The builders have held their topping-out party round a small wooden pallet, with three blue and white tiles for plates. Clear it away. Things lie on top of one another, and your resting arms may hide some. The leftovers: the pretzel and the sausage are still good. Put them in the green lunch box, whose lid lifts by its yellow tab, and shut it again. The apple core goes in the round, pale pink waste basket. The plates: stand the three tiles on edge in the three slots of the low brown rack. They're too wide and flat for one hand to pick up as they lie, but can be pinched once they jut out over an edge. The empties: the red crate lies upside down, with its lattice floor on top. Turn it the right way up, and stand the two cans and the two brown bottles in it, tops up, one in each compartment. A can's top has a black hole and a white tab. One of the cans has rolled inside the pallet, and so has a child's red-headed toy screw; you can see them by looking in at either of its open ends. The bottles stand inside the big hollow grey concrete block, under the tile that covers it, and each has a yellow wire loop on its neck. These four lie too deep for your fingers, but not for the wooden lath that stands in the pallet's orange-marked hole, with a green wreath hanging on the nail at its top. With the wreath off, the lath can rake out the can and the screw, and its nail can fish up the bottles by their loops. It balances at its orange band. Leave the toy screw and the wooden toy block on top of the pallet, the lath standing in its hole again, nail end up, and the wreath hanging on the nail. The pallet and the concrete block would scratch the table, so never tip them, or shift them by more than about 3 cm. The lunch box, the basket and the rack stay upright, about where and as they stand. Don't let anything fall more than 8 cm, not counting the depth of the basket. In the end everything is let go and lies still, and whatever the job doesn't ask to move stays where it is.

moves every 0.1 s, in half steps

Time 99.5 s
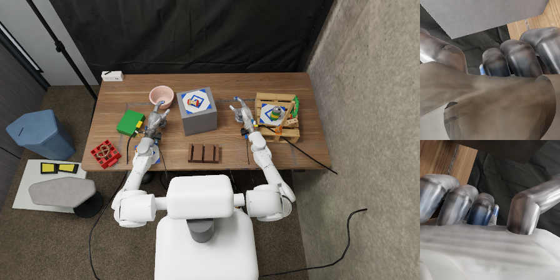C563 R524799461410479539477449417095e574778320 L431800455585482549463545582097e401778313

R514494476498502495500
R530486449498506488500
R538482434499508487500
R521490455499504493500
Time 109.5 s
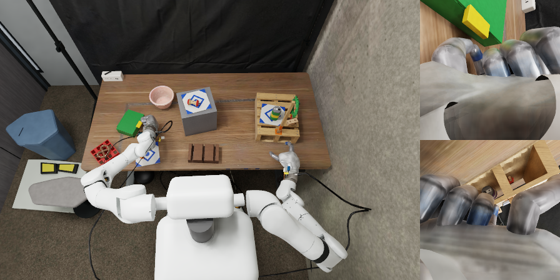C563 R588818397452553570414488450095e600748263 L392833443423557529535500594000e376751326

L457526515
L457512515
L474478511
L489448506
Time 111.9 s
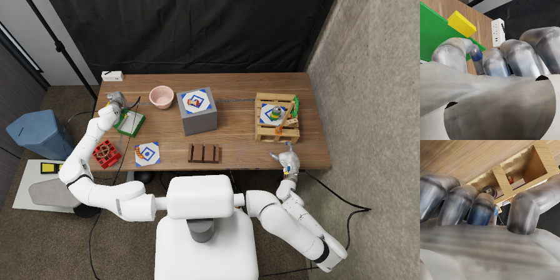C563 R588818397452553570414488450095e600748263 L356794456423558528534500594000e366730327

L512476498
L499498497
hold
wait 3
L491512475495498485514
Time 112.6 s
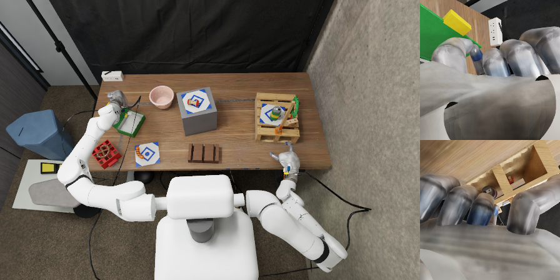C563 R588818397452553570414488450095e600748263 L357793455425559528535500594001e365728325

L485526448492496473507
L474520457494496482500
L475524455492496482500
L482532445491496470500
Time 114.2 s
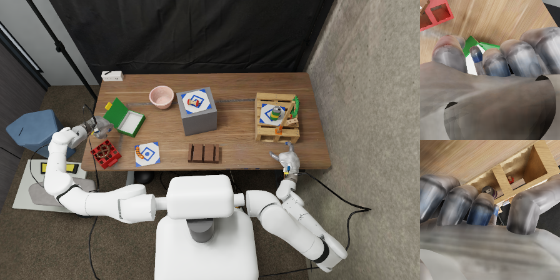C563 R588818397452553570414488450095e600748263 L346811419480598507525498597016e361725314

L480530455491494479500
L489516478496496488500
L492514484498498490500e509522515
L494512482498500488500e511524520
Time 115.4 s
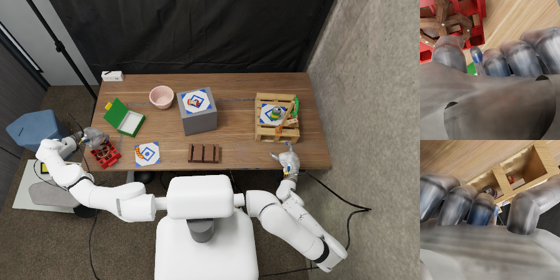C563 R588818397452553570414488450095e600748263 L342818407499600501522500598017e366731325

L503498503
hold
hold
hold
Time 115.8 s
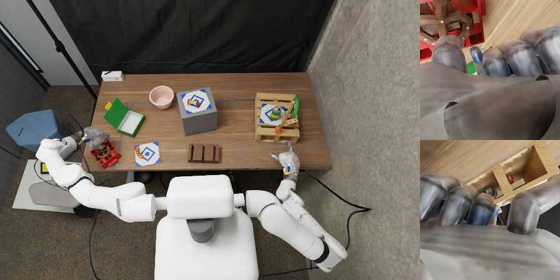C563 R588818397452553570414488450095e600748263 L343818408500600501522499598017e366732326

hold
L498508499
L498518499
L500520500
L505520504e518504535
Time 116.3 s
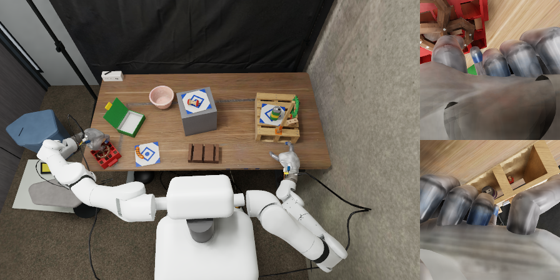C563 R588818397452553570414488450095e600748263 L342821407499600500522500598017e368733328

L503520503e522504541
L508514508502500496500e523502544
L508512508e519498538
L508506506e511496526
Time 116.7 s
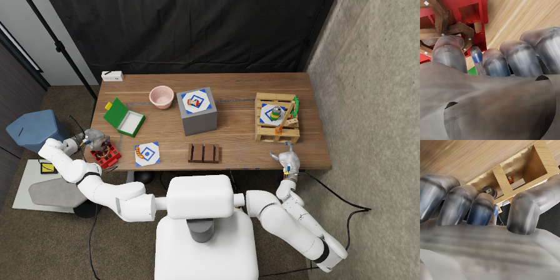C563 R588818397452553570414488450095e600748263 L341823408499600501522499597017e371733333

L508500501
L507498499
L504504500
L502508501e504498510
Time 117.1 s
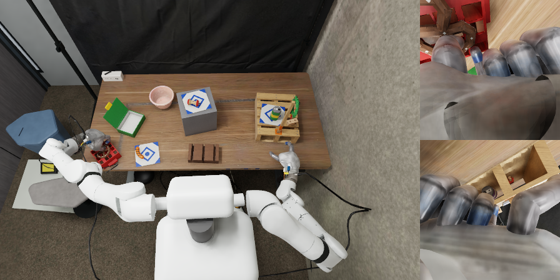C563 R588818397452553570414488450095e600748263 L342823407500600501522500598017e371733334

L500510500e507498514
L502508501
L502506501
L503504499
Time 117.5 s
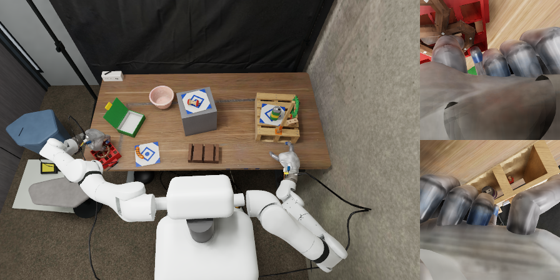C563 R588818397452553570414488450095e600748263 L342823408500600501522499598017e372733335

L503506499498502499481
L501508498498502499481
L503508499498500499493
L502506501498500499493
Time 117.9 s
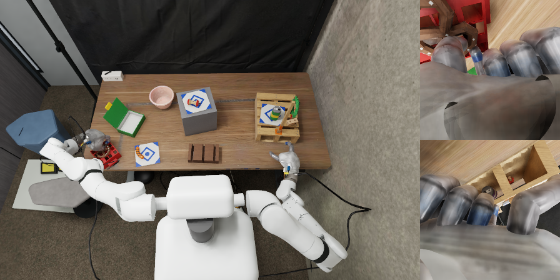C563 R588818397452553570414488450095e600748263 L342824408500600501522499598009e372732336

L503506499498502499493
L503506499
L503506499
L503506499
L500500500500500500493
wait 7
L500488500
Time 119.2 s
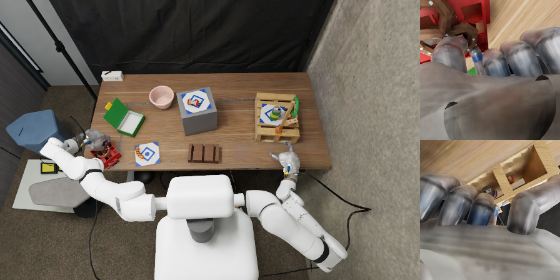C563 R588818397452553570414488450095e600748263 L342824408500600501522499598009e372732336

L500476500
L499464502
L498458506
L497474501e475524435
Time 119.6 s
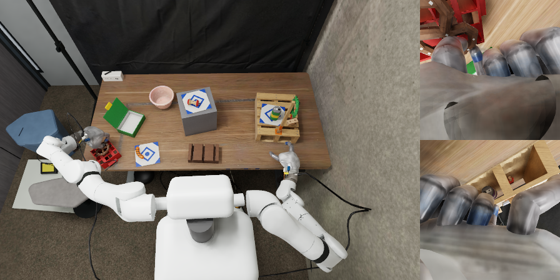C563 R588818397452553570414488450095e600748263 L343818409501600501522499598009e370732333

L497492492e485522453
L493508484
L497502492
L499494502
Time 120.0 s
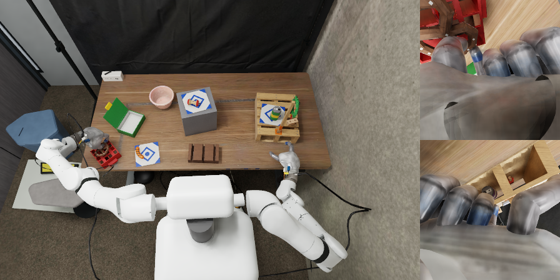C563 R588818397452553570414488450095e600748263 L342818408500600501522500598009e369735327

L499494502
L499494502
L499496502
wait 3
L511486526504484500494
L522476550508470501494
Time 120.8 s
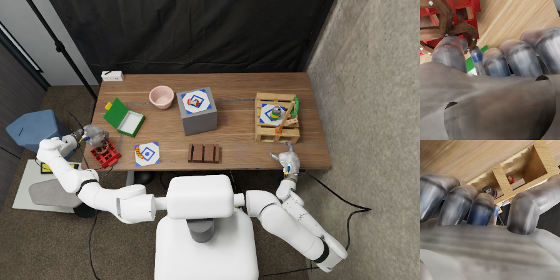C563 R588818397452553570414488450095e600748263 L343815413499600503517497598009e369738324

L519488532506474500494e503578408
L523496523504470500494e514582408
L525502530504466502494
L528506522503478499494
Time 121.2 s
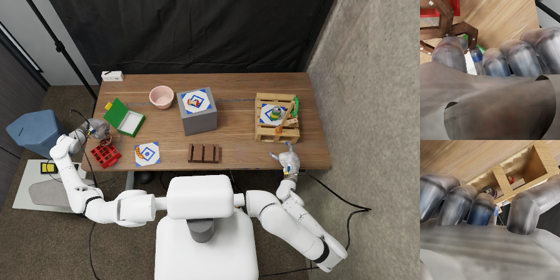C563 R588818397452553570414488450095e600748263 L347811421497600508496492600009e371752310

L533508529505480498494
L531506550507472499494
L536506545507480499494
L540514545507482499494
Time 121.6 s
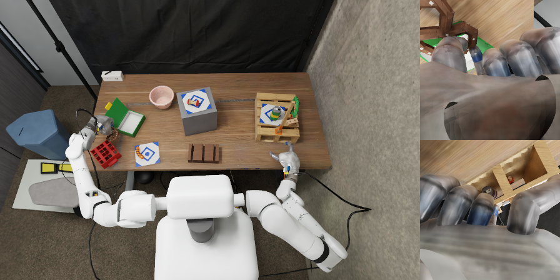C563 R588818397452553570414488450095e600748263 L351811428496599511482488598009e376760307

L536518554506476500494
L546522556505476498494
L549524559505478498494
L548524563507478499494
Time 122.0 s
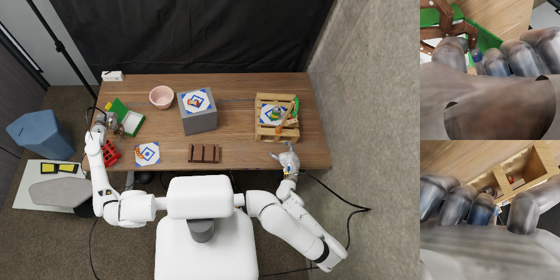C563 R588818397452553570414488450095e600748263 L356816440492599514463484591009e386769311

L553526565508478497494e547526537
L542518545506488496494e529514525
L537526541504490500494
L528536546504482502494
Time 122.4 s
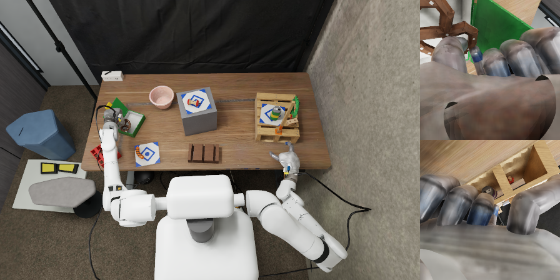C563 R588818397452553570414488450095e600748263 L361820450490598518452480585009e393772316

L535532536503488497494
L529534523
L509544510500496500494
L506556502
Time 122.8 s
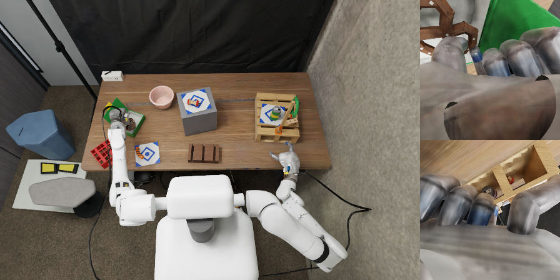C563 R588818397452553570414488450095e600748263 L364827454490598519448479583009e398773321

L509556499
L504536500
L504516500
L506504500500500500515
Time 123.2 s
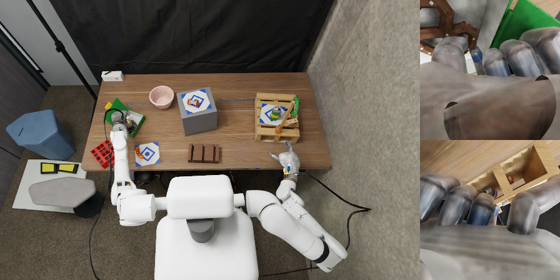C563 R588818397452553570414488450095e600748263 L365832454490598518448479583009e399773322

L504504500500500500515
L504504500500502500511
L504504500
L503504499
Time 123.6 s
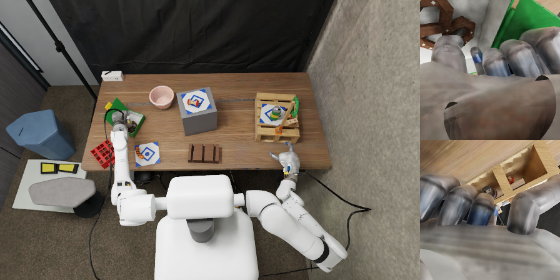C563 R588818397452553570414488450095e600748263 L365832454490598519448479583019e399773322

hold
hold
L501482498
L501462498
L497446501
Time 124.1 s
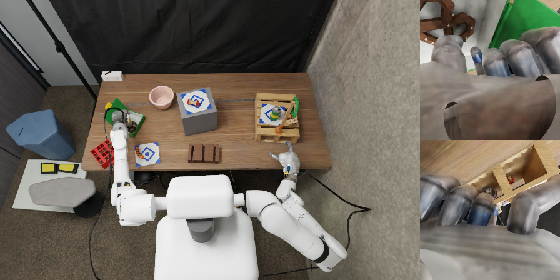C563 R588818397452553570414488450095e600748263 L366828454490598518449480583019e398773321

L493442501
L495462502
L495482502
hold
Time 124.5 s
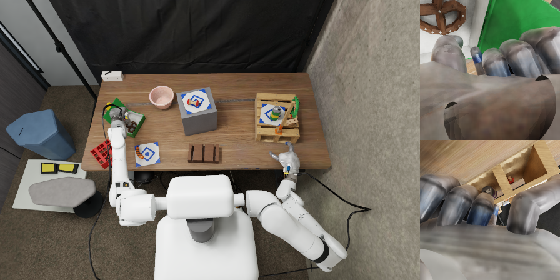C563 R588818397452553570414488450095e600748263 L366823454490598518449479583019e397773320

hold
hold
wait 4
L513494475497514503500
L523486449495528507500
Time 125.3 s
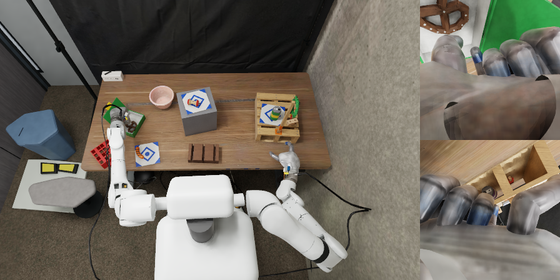C563 R588818397452553570414488450095e600748263 L368821451491598518454480587019e395773317

L521484433494534510507
L518486430493534512507
L520486430493534512507
L520488430493534512500
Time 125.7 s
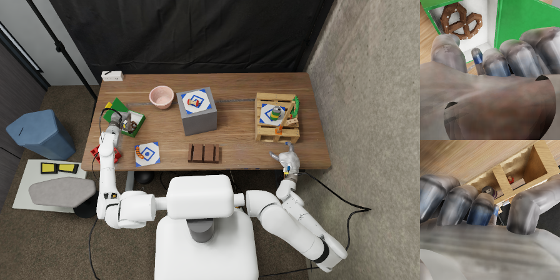C563 R588818397452553570414488450095e600748263 L374817439489598517478481596028e387771306

L520492430493534512505
L520496430493534512500
L521502433494534510505
L521506433494534510500
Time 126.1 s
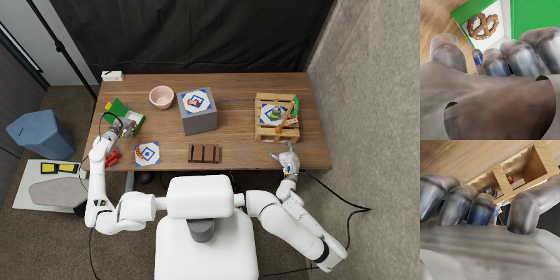C563 R588818397452553570414488450095e600748263 L379816426486598516503484599033e380765297

L522512431493534512506e461458462
L522514431493534512500e462458467
L523524429491536511505
L525528430492536510500
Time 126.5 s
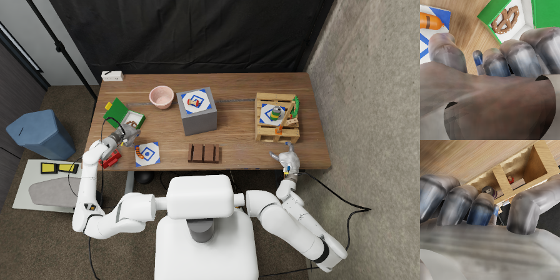C563 R588818397452553570414488450095e600748263 L384818414484597516526488596039e374759292

L519528439494530510505
L515524448494526508500
L516520457495522507500
L508512475496512505500
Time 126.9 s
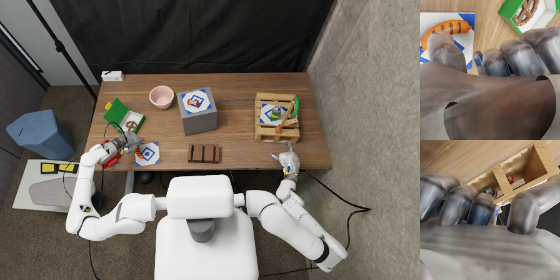C563 R588818397452553570414488450095e600748263 L388822404481597516545494589043e371754289

L507510479497510503500
L509510478498512504500
L509512478497510503500
L508510482497508501500
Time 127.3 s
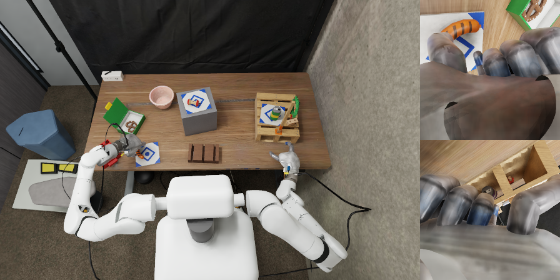C563 R588818397452553570414488450095e600748263 L389824400480597516550496586043e370753288

L508506486499508502500
L507510483498508504500
L507508483497508503500
L506508485497508501500
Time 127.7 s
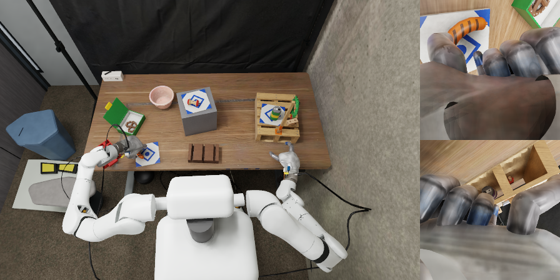C563 R588818397452553570414488450095e600748263 L391825397480597516555498583043e369752288

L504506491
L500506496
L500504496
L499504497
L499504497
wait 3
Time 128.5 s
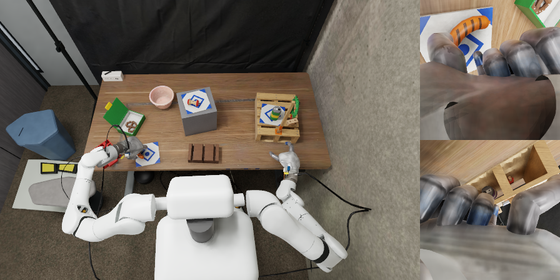C563 R588818397452553570414488450095e600748263 L391825396480597516556498583043e369752288

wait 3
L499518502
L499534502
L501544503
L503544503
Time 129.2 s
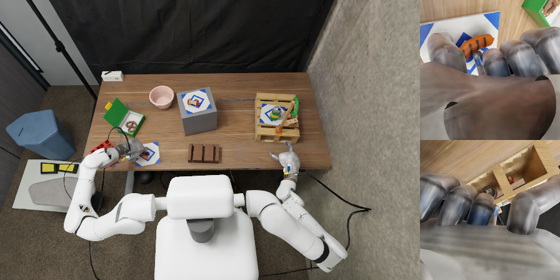C563 R588818397452553570414488450095e600748263 L390831396479597516557498582043e370753289

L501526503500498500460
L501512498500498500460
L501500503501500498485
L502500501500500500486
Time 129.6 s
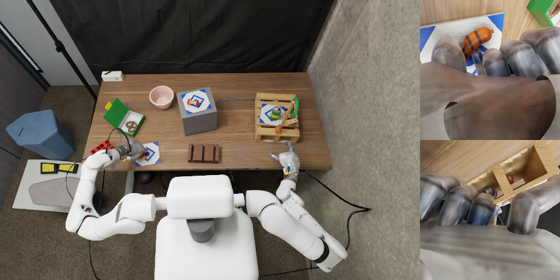C563 R588818397452553570414488450095e600748263 L391834397480597516556498583017e371754289

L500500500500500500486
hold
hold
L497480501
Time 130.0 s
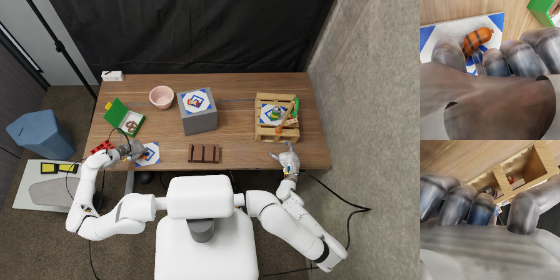C563 R588818397452553570414488450095e600748263 L391834397480597516556498583017e370754289

L497460501
L499448502
L499446502
L500468500
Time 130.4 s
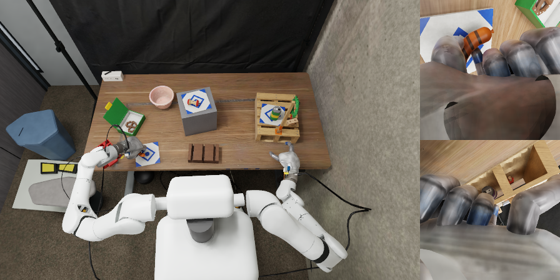C563 R588818397452553570414488450095e600748263 L390825397480597516556498583017e369752288

L500488500
hold
hold
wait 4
L492494529504492495490
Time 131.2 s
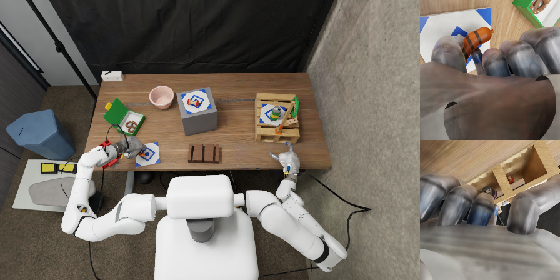C563 R588818397452553570414488450095e600748263 L390824397480597516556497583017e369752289

L486492559508486490490
L484490576514482488490
L491492553509488493490
L491494553508488492490
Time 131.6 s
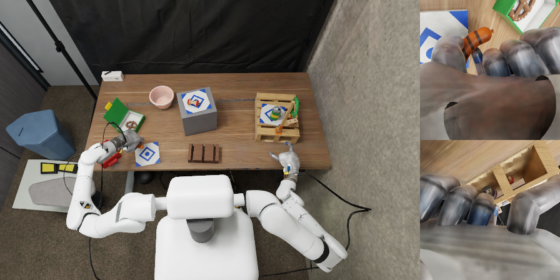C563 R588818397452553570414488450095e600748263 L388823408484596521547489587017e371755293

L488494564509486489490
L486490576512484488490
L490492554509488493490
L492492555510488491490
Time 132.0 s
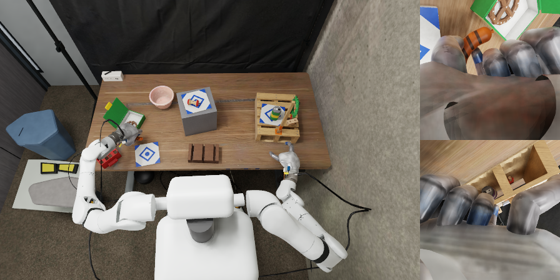C563 R588818397452553570414488450095e600748263 L385821420488596526538481590017e373758299

L490494565511486489490
L487492574512484488490
L493492553508488490490
L493492553508488492490
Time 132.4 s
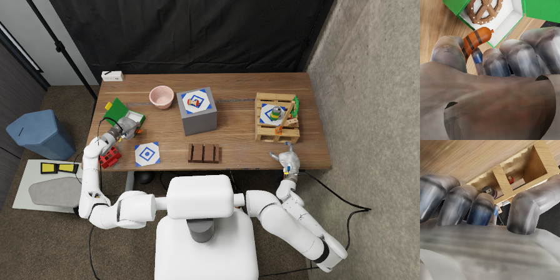C563 R588818397452553570414488450095e600748263 L382820431491595531528473592017e376760306

L488492564510486491490
L488490577512484488490
L493492553508488490490
L495492554508488490490
